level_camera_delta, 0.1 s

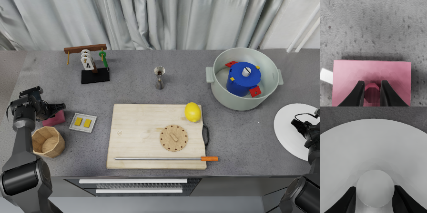R 582 826 354, 45 70 56, 77 1 -63, 37. L -457 825 422, -13 93 35, 94 0 35, 14. Camera 870, -1 87 48, 100 1 0

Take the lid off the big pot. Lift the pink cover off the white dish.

R500501499500500500489 L500500500500500500498
